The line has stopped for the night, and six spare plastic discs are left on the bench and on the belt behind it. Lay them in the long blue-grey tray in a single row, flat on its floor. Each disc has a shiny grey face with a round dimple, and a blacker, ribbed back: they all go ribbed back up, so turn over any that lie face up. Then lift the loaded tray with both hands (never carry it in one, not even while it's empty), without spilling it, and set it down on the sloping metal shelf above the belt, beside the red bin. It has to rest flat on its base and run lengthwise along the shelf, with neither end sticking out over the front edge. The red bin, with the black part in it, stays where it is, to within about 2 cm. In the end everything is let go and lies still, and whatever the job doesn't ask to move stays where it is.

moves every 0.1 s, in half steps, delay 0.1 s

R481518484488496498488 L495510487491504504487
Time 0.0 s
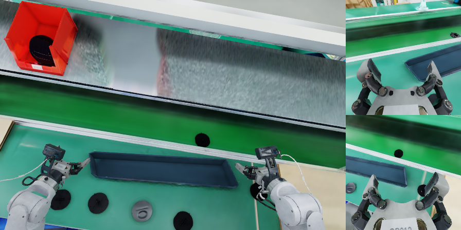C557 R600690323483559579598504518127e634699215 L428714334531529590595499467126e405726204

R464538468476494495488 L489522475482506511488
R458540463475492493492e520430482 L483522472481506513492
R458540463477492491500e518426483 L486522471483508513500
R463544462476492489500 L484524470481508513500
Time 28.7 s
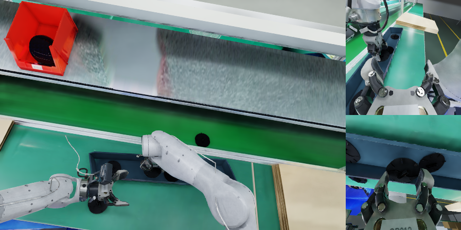C557 R507742326500600499599501514074e561652275 L487712296598520510513484402113e393637254

R501560504 L479522494493494525500e499472473
R502550500 L477522493493494527500e501470474
R502538500 L476518495493494525500
R502518502500500500514 L475522493493496525500
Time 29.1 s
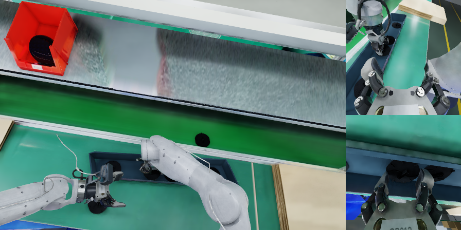C557 R507752326500600499599500514074e560658277 L482717296592538513521482404113e395631250

R502506502500500500513 L475522493493496525500
R502500502502500500509 L475524493493496525500
L475524493493496527500
R502470500 L479520494493496523500
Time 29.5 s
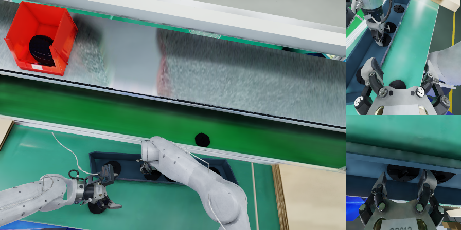C557 R507753326500600500599500514086e560657277 L477722295583555513527481406113e399624248

R500438502 L483516494496496520500
R499424504 L483516494496496518500
R510434512504502499500 L479520494494496521500e519480496
R523444519506502499500 L476524495493496525500e523478496
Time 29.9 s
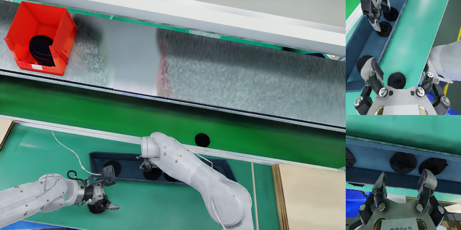C557 R507741327500600500599500514086e562652275 L473726294573567513533482407113e405618247

R543466531508504500528 L480520496494496521500
R555482542512504500528 L485516495496496520500
R560492545512506500518 L485514495496498518500
R561492543512506500500e547502499 L485514493494498517500
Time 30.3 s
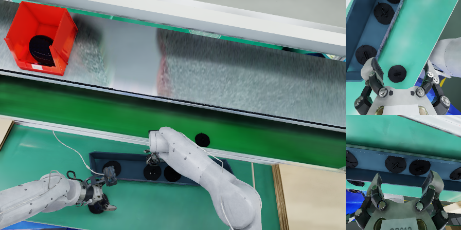C557 R519735336500600509599499511113e568649274 L469730293561578512539484409113e411614248

R563494543512504500500e547506499 L483516494494496517500
R555498540512504502500 L485516495496498518500
R555498540512504500500 L485516495494498517500
R561498541512504500500 L485516495494496517500
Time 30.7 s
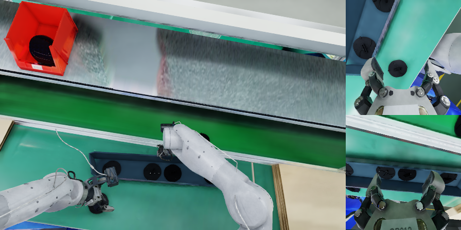C557 R529735343500599516600499508113e575649273 L466733293552585511542486411113e415612249

R561496543512506500500 L483516494494496517500
R561504543512506500500 L483516493494498517500
R558512544512506500500 L483518494494498519500
R559518540510506500500 L485518495494498519500
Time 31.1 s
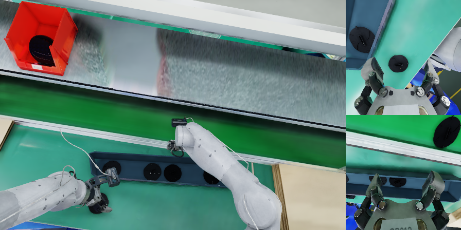C557 R540735352500597525600499505113e582651273 L462737292540591509547488412113e421610250

R558526538512504500500e534530503 L485516495496498518500e516500509
R557532540512506500500e536536503 L483516494496496518500e513500509
R550536535510506502500 L487516493495496515500
R550534537512504500500 L485518493494498517500
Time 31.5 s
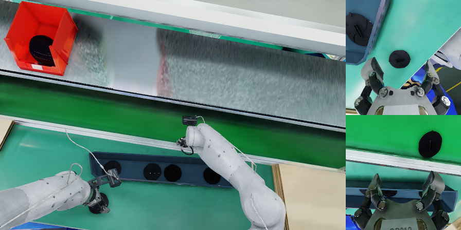C557 R551740360501594533600499501113e587656273 L458740291528596507550492414113e426609253

R555534540512504500500 L483518494494498517500
R556536536510506500500 L484516497494498517500
R556536536510506500500 L484516497494496517500
R551532533510506500500 L484514497495496515500
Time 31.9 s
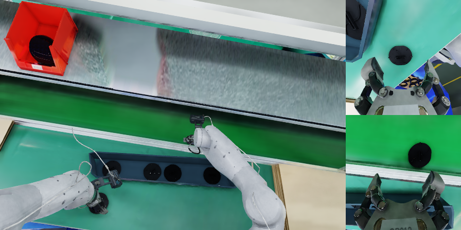C557 R562746368501591541600499499113e590662274 L455743291516599504553495416113e432610255

R545528529508506500500 L487512495495498513500
R536524524508504500500 L490510498498498512500
R522514513e510522500 L496506499499500506500
R519512508 L495506497497500505500
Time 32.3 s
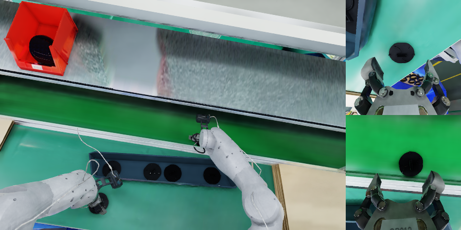C557 R569750373503589546600498496113e592666274 L453745290508600503555498416113e436610258

R514512511504502503500 L493508496496498507500
R518512512 L494508499498498508500
R515510509 L494506499499500506500
R513506509502502500500 L495504497e497504504
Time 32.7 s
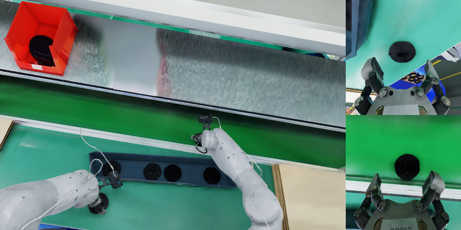C557 R572752375502588548600500495113e593669274 L451746290504600501555499417113e438611259

R511508506 L496504497497500504500
R509508508504500499500 L496504497497498504500
R511506508 L498504500499498504500
R509508504 L496504499499498504500
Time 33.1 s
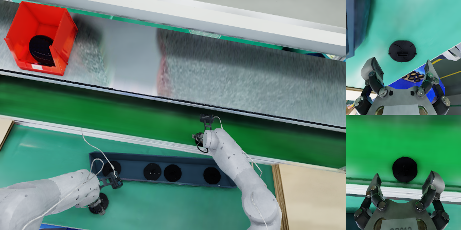C557 R573753377503587550600500495113e593670274 L451747290501600500556500417113e438611260

R508506502
R506504501
hold
hold
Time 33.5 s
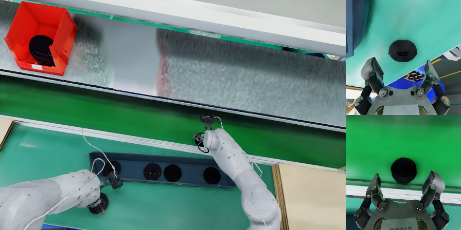C557 R574754377503587550600500495113e593671275 L450747290500600500556500417113e439612260

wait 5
R500514500 L498514500
R500528498 L498526500
R498532498 L498530498498502502500
R500528498 L498528498
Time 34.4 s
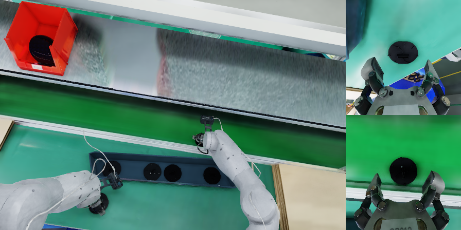C557 R574758377503587549600500495113e592673275 L450751289500600500556500417113e439614263

R500520500 L500520498
R500514500 L500514498
R500506502502500500460 L502506500500500500460
R500502502502500500460 L502502500500500500460
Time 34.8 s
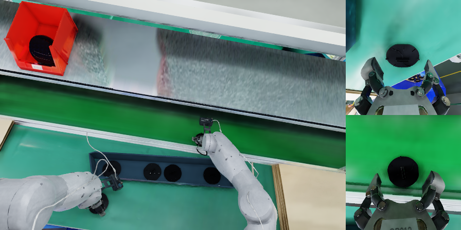C557 R574761377503587550600499495101e592675275 L450754289499600499556500417101e440616265

R500500500500500502461 L500500500500500500461
R498500498500500502480 L500500500500500500480
R500500498500502500488 L500500500500500500488
R500500500500502500488 L500500500500500500488
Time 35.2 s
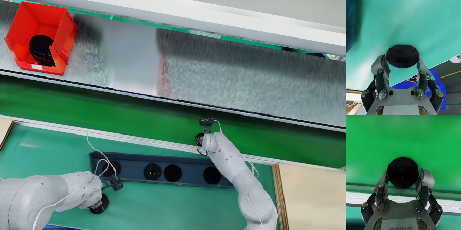C557 R574761377503587550600500494075e592675275 L450754289499600499556500417075e440616265

R498500500500500500488 L500500500500500500488
R498482500 L500488500
R500464500 L500476500
R502430502 L500454502e479470463
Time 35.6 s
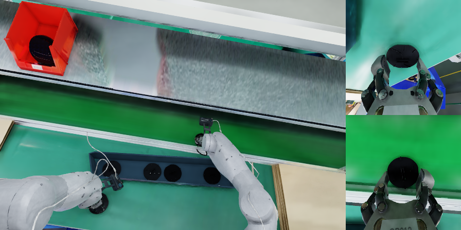C557 R574758376503587550600500495075e593672274 L450752289499600499556500417075e439614263

R504410503 L500440502e473462450
R501402504 L503436505
R501404504e515464487 L504438503
R501442504e512484492 L502462502
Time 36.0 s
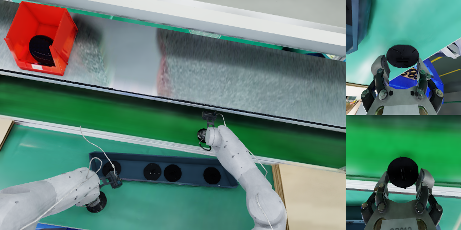C557 R575741376504587549600499495075e595665273 L450740289499600499556499417075e437609256

R497478505 L499486504
hold
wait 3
R489494471 L518496520500488500490
R478490445 L535492540500476500490
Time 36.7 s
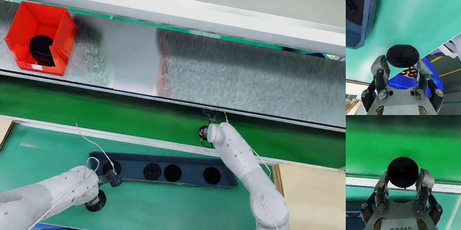C557 R574739375504587550600499493075e598663271 L451738290499600498560499420075e437607254

R472486437 L541490551502478498490
R470486435 L541492551502478500490
R471486433 L543492551502476500490
R470486435 L543492549502478500490e511516525
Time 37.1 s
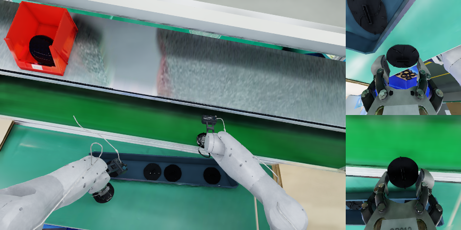C557 R569737361504587550600499494075e605659265 L459736300500600499573500432075e441610258

R470486437500496502490e537496471 L541492549502476500490e509518524
R471486433e535498470 L545492550500474498490
R470488435 L543492549500476498490
R472488437 L543492551502476500490
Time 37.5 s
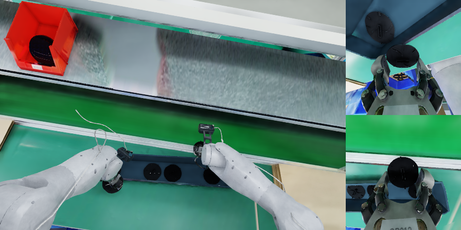C557 R564734347503587549600500495075e612657259 L468734311500600499586500449075e445613263

R474486438 L545492552502476500490
R472488435 L548492555502474500490
R470488435 L548494557500472500490
R473498440 L545502552500474498490e518534532
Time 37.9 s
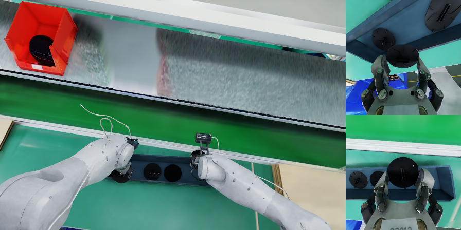C557 R559733335503587549600500494075e616657256 L476733320500600499594500465075e449618267

R476506446e509492487 L541512549502474498490e516538532
R483538462e502504498 L529540528500484500490
R494562478 L517564516500492500490
R497568483 L509568506
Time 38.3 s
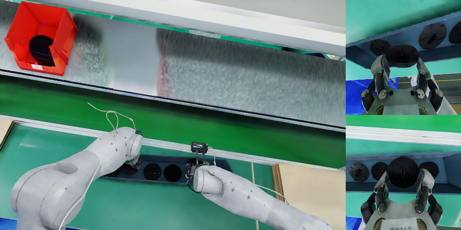C557 R556738328502586551600501495075e617659255 L482739327500600500597500477075e452625273

R498562487 L504562503
R499560494 L502558500
R501550496e489506512 L500550498
R502538498e488494510 L500538500e493528517
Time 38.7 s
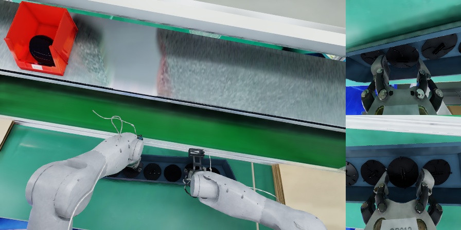C557 R555750327501587549600501495075e616663257 L482751327500600500598500478075e454632277

R505516503500498498514 L500520502500498500514e490518510
R504504501500498498512 L504508499500498498512
R502498500502500498509 L504500501500500500508
hold
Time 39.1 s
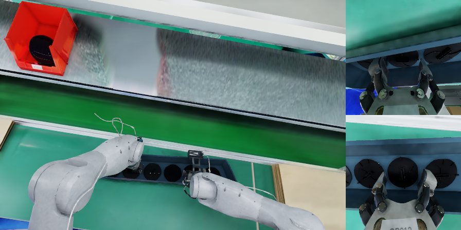C557 R556752327502587550600500496086e615662258 L482753327500600500598500479085e453634279

hold
hold
hold
R500462500 L502458500
R500424500 L500414502
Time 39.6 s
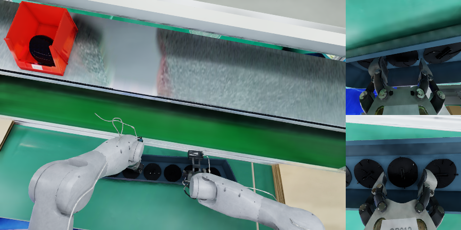C557 R556750326502587549600500496086e616660257 L482751326499600499598500478085e452632278

R507416507504498501500 L492410509509496498500
R515432507506496501500e504444468 L480432508515492499500
R534458503508492502462e517454456 L456462503522488500462
R550470504512490500462 L441476509532484502462e446460467
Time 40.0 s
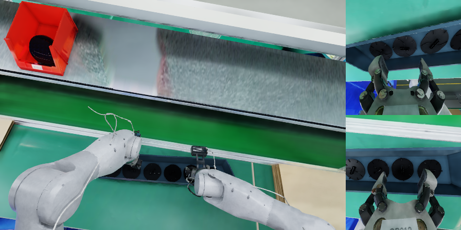C557 R558737327499585552600502500074e618653251 L478737329500599510599502483073e447623271

R563484500512490500474 L433488501532480502475e439468469
R563490500512488500493 L439492500533482500493
R566494499512488500500 L437494500532482502500
R566494499514488503500 L435494499530480502500
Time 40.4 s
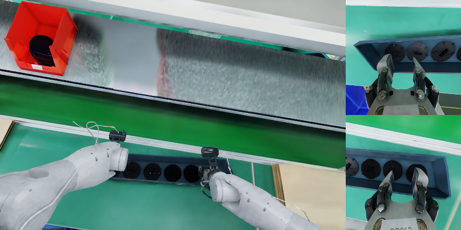C557 R570734328493580560600501510049e626652239 L465735331495594535600506498048e438617266

R564494499512488502500 L434494501532482502500
R566494499512488502500 L433494501532482502500
R565492501514488503500 L435496499530480502500e446510493
R567494501514490503500 L434496501531480500500e445518499
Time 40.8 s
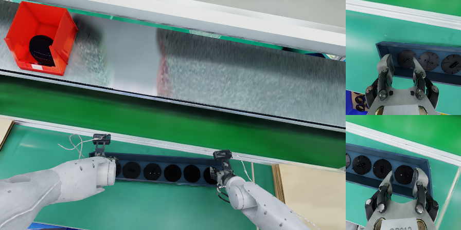C557 R584732328484573567598501522049e633659224 L450732334486580559599506515048e429617263

R541496500508496502500 L464504495516490499500
R536496501506498501500e515544464 L467504493514490501500
R536492503508492502500e514556460 L463498503520488500500
R540494504507494504500 L460504496516488501500
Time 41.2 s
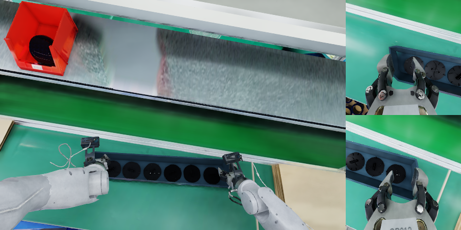C557 R590732328480570569596501527049e637667217 L444731335482571568597503523048e424619264

R528496504506498501500 L475504495510494500500
R522496502504498501500 L480502498508496500500
R520496502504496501500 L480500500508494500500
R522496502504498501500 L480502498508494500500
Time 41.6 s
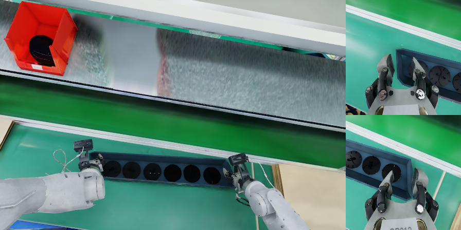C557 R595731328478567571595501530049e638675211 L439731335478566572596502527048e422621264

R518498502504498501500 L484502499506494499500
R514498503 L484504497504494501500
R514498503504498501500 L488502500506496501500
R514496501e496542487 L486502499506496499500e485512503
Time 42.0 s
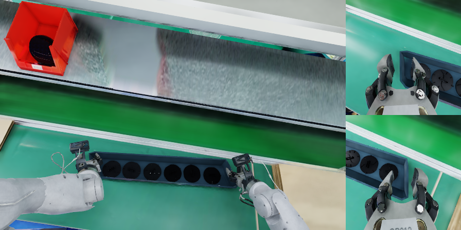C557 R597731328476566572595500532049e638682208 L436730335476562575595501530048e420622265

R514496503504500503500 L486504497504496499500e483512503
R509494504 L493504496
R506500501 L498502498
hold
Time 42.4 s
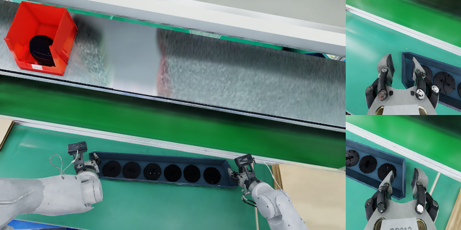C557 R599730328475564573595501532049e638687207 L435731335475560576595500532048e419624266

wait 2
R504516501 L498516498
R504530501498498498500 L496530497
R502544498 L496542497
R502544498 L498540500
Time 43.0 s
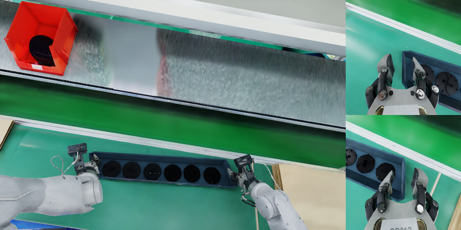C557 R599735329475564573594500533049e638683208 L434737335475560576595500532048e419627269

R503542496 L500536500
R503530495e501490506 L500524500
R503524496e499498504 L502520500
R500518500 L502516502
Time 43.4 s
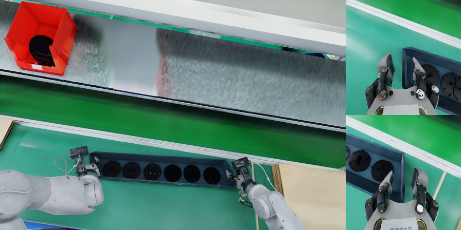C557 R600741328475565572594500533049e638678210 L434742334475561575595500532048e420632272

R500516500 L502516500
R500514498 L500514502
R502512500 L500512502
R502512500 L500512502
